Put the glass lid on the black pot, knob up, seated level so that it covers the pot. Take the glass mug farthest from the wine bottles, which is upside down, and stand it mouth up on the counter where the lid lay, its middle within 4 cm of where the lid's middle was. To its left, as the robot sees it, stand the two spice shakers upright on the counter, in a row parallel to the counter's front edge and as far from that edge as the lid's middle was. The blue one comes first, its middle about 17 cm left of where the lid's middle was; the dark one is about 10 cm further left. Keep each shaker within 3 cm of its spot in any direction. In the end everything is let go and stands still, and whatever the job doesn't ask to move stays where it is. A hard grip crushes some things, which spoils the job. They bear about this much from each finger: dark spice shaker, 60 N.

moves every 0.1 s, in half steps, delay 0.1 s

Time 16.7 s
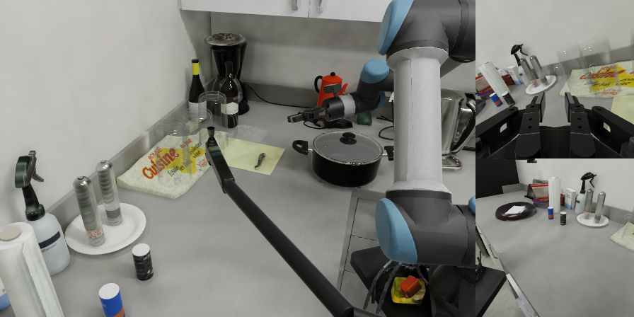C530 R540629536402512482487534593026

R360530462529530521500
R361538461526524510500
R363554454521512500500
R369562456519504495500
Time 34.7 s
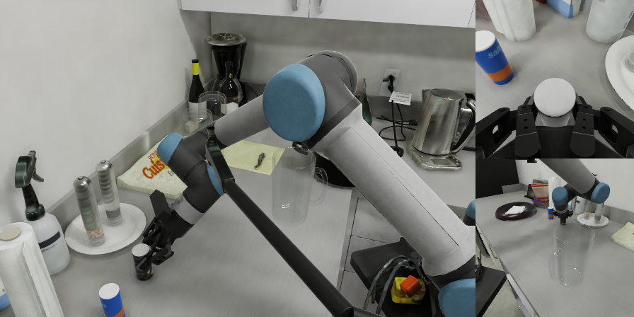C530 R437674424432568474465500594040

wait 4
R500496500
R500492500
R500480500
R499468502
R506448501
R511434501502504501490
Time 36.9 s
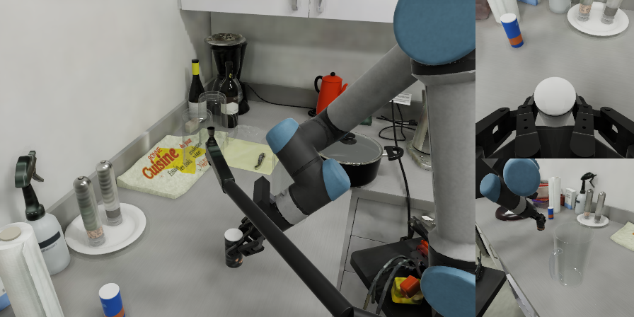C530 R498656419428568508511500599040

R589534497500522500490
R564550500502516501490
R530562501502506501490
R515562502
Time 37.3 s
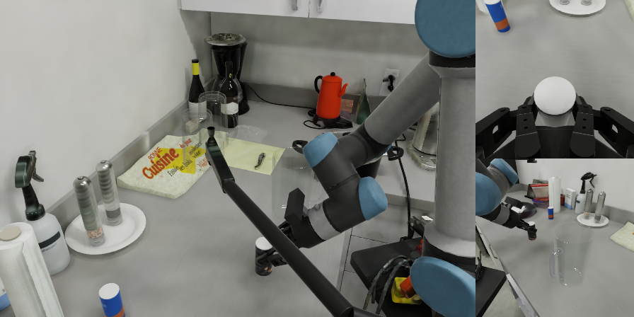C530 R514663418429568517524500597040

R502550504
R502540501
R500522500
R500516500
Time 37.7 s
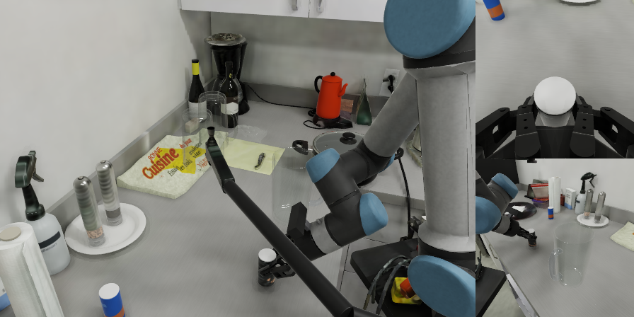C530 R515672418429568518524500597040

R500506500
R500504500
hold
hold
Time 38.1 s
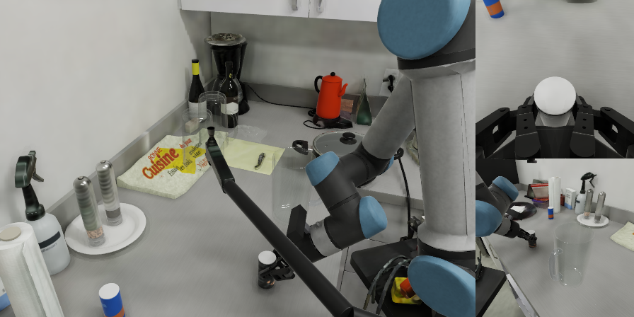C530 R515673418429568518524500597040

R500502500500502500524
R500502500500502500524
R500500500500500500524
R500500500500500500518
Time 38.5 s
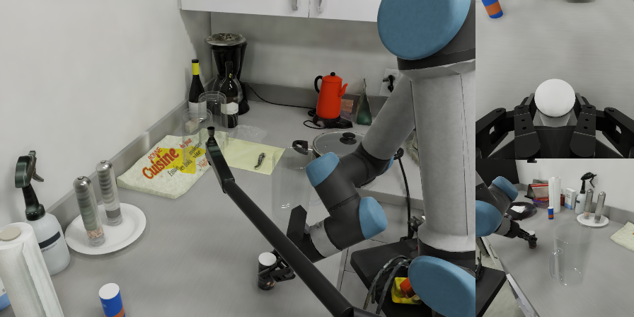C530 R515673418429568518525500597052

R500500500500500500505
hold
hold
hold
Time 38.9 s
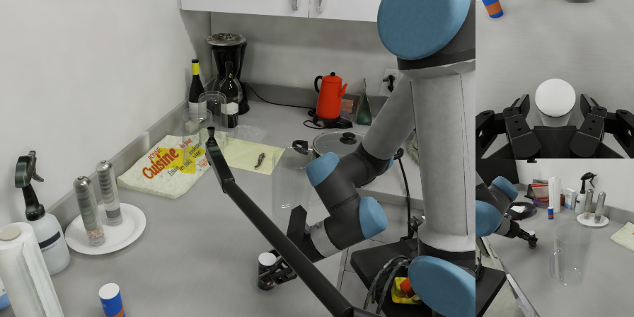C530 R515673418429568518525500597064

R499494502
R499488502
R499466502
R497446501
R479426500501492503500
R462418499501486503500
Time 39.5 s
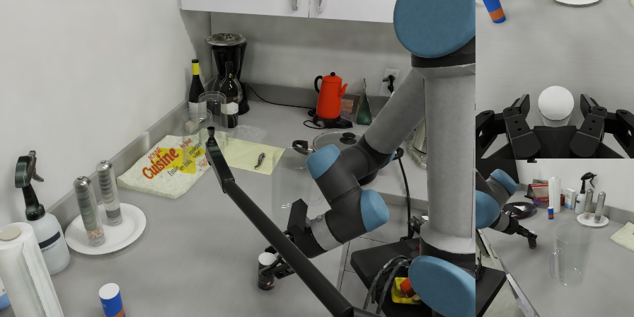C530 R514667417429569518524500597064

R421434494501470503500
R391452489502458504500
R361478486502446505500
R356488483502444505500
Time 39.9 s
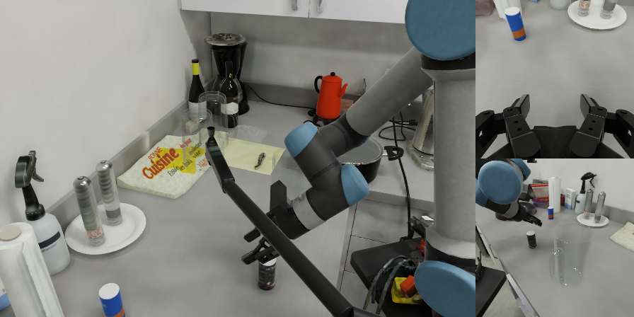C530 R500657416426567504505500600064

R351498480500442504500
R352500478500442504500
R352502473498446503500
R355504468498450503500
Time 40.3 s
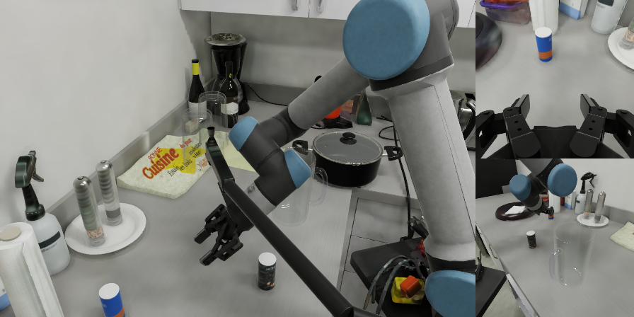C530 R473656413428565477470500595064

R368508457499462502500
R378512452499470502500
R407512454500482500500
R425512462500486500500
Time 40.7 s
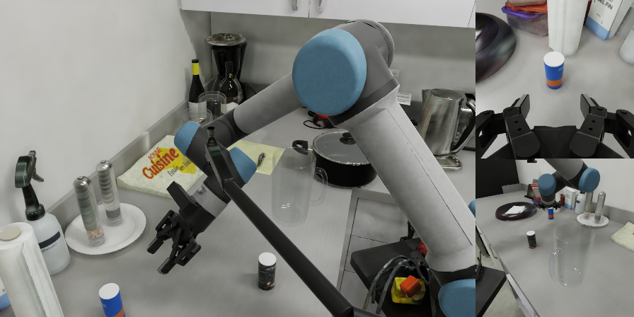C530 R450657406434564461449500586064

R459508475500494500500
R473506482
R493502492
R496500495
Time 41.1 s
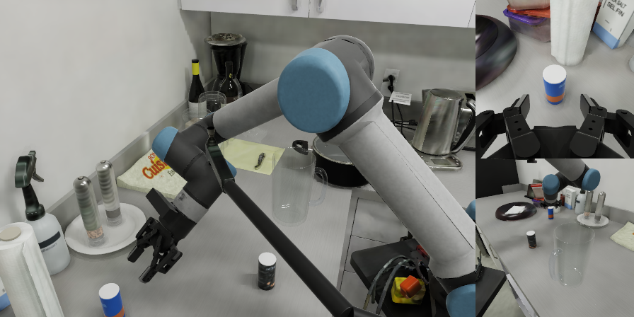C530 R442659402436564458445500584064

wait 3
R495504497
R493506496
R484518488
R475526483
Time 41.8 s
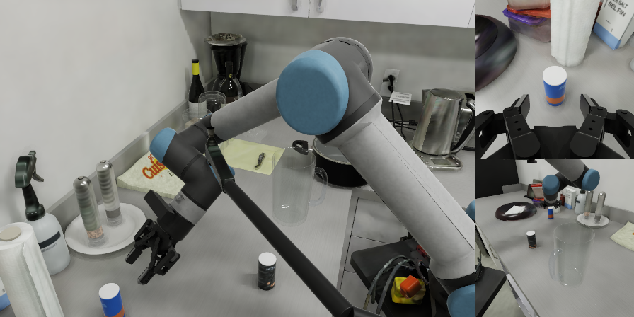C530 R441659401436564458445500584064

R461538476
R457542474
R457544471
R458544472
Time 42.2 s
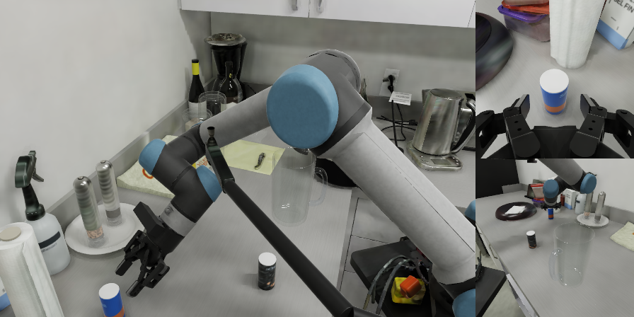C530 R435666397436564458445500584064

R462538474
R467534477
R478522485
R487516490
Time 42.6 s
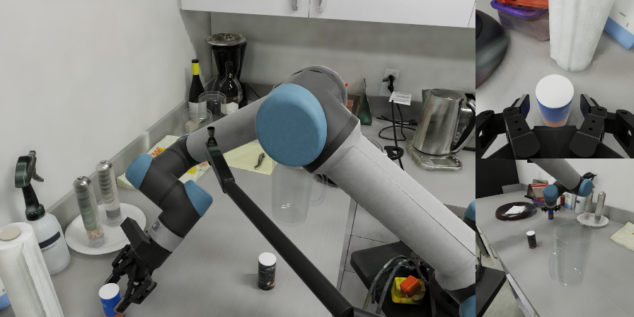C530 R429672393436564458445500584064

R493508496
R497504498
hold
hold
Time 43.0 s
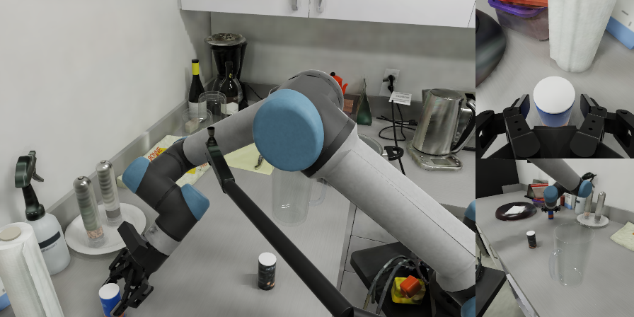C530 R427673392436564458445500584064

hold
R501502498500498500460
R501502498500498500460
R500500500500498500460
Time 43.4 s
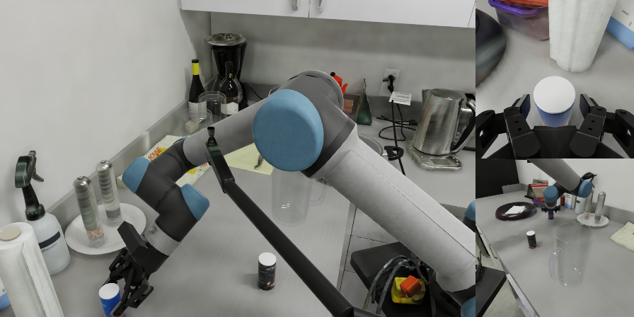C530 R427673392436564457445500583055

R499500502500500500460
R500500500500500500460
R500500500500500500460
R500500500500500500460
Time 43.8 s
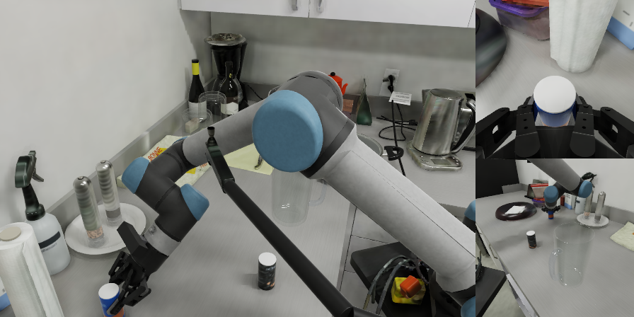C530 R427674392436564457445500583040

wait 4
R500496500
R500494500
R500480500
R500468500
R506444506502502501490
R510430510502506501490
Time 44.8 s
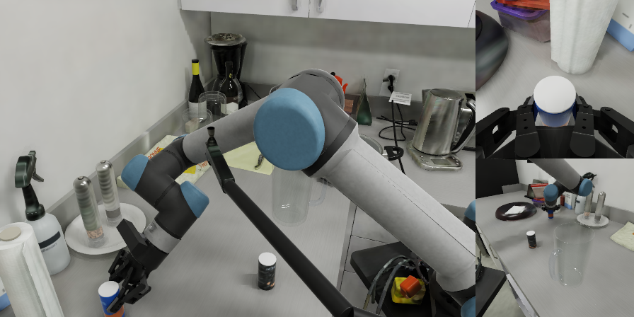C530 R428671392436564457445501583040

R533422530502516501490
R553424548500524500490
R585444573500536500490
R600462587499542502490
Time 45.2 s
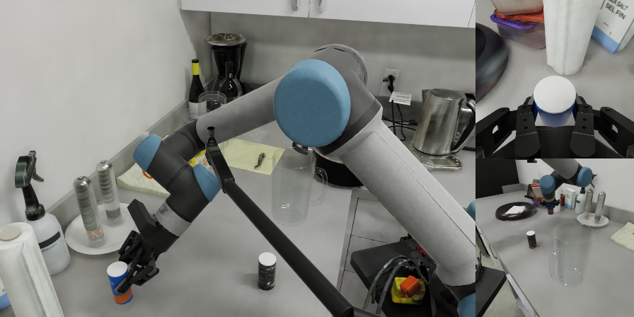C530 R435660398433565464454501589040

R616480596501548503490
R617484598501548503490
R621488594502546501490
R625490592502544501490
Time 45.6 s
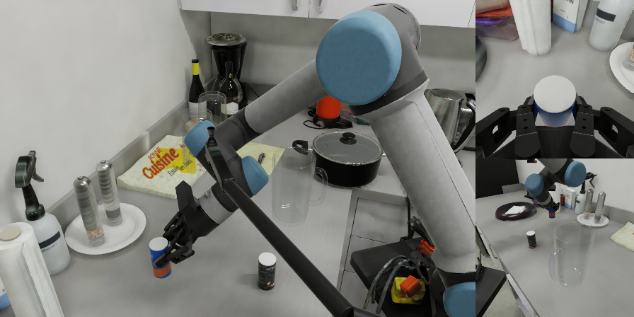C530 R455657414425564485480501598040

R631490581502540501490
R635492574502538501490
R638492565500532500490
R641492559500530500490
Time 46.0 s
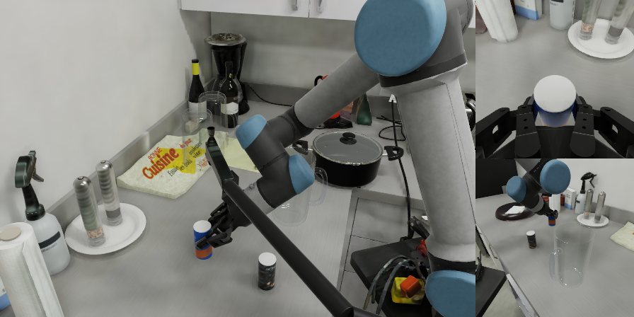C530 R479657427424565504505500600040

R642492553502526501490
R645492548502524501490
R637500543502520501490
R627508540502518501490
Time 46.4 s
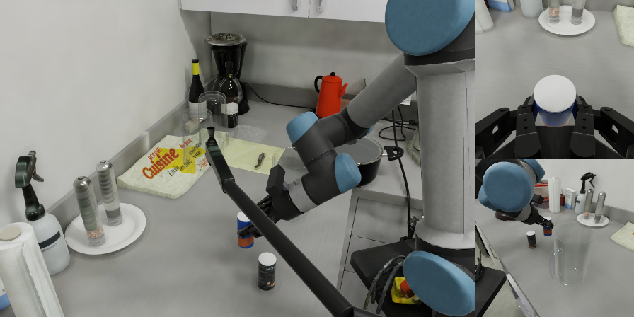C530 R505656436426565516521500598040

R593532530502514501490
R568548522502510501490
R533560512
R519562506
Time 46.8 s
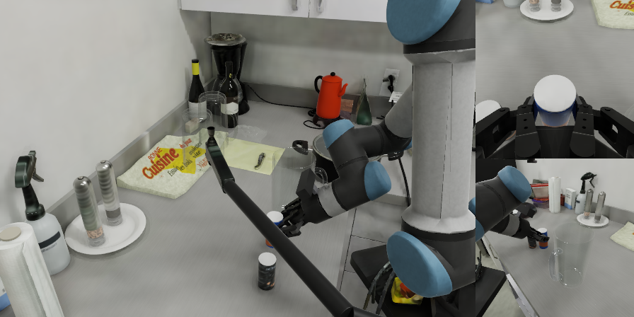C530 R521663441427564522529500596040

R506552501
R503540499
R500522500
R500516500
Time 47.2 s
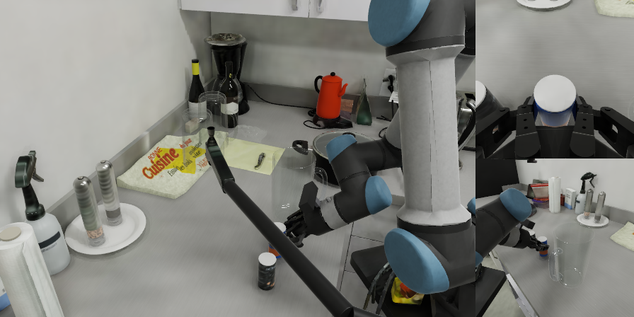C530 R523671442427564523529500596040

R500506500
hold
hold
hold
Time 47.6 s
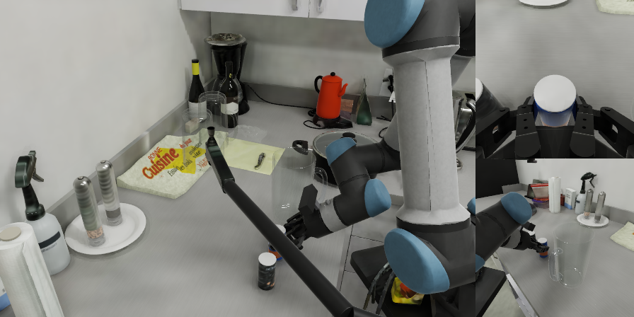C530 R523673442427564522529500596040

R500500500500502500524
R500498500500502500524
R500498500500500500524
R500498500500500500518
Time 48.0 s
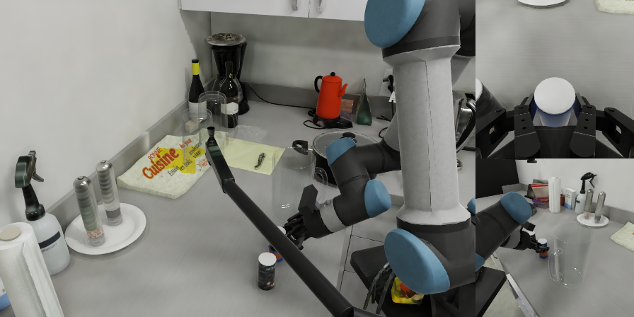C530 R523673442427564523530500595052

R504496500500500500505
R507494499
R518482496
R527474492
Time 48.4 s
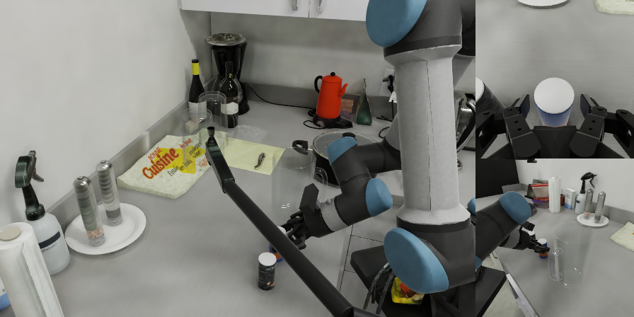C530 R524672441427565523530500595064

R538460489
R542452487
R545438486
R545430486
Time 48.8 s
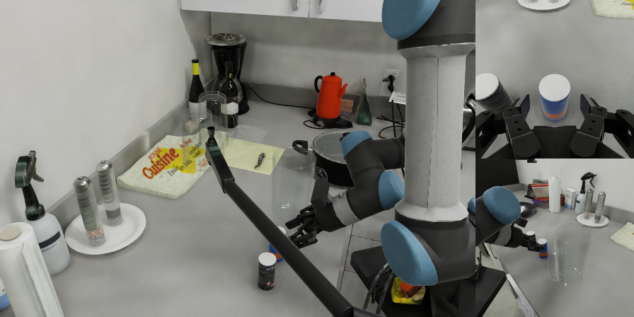C530 R530665439427565523530500595064

R538436489
R530446492
R518466496
R511478497
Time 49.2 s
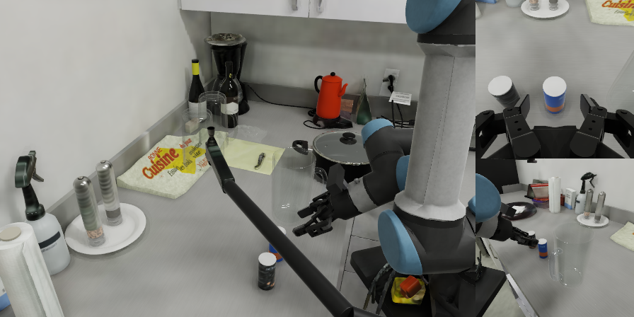C530 R537654438427565523530500595064

R504492498
R501496498
hold
hold
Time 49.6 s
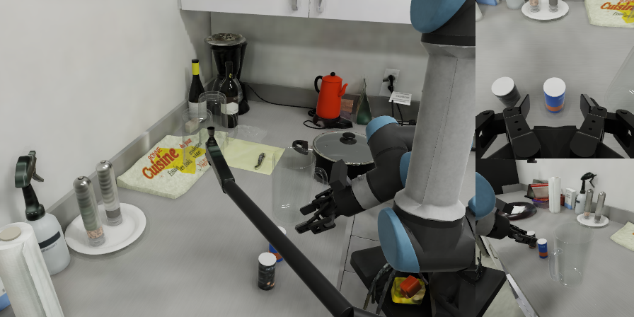C530 R537653437427565523530500595064

hold
hold
hold
hold
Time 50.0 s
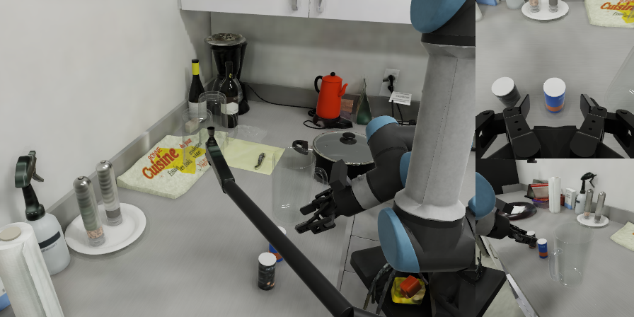C530 R537653437427564523530500595064

hold
hold
hold
hold
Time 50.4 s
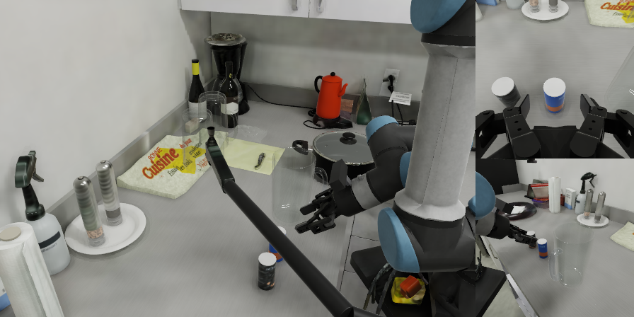C530 R537653437427564523530500595064

hold
hold
hold
hold
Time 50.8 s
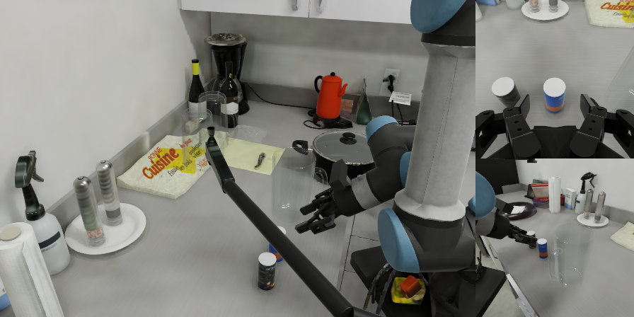C530 R537653437427564523530500595064

done
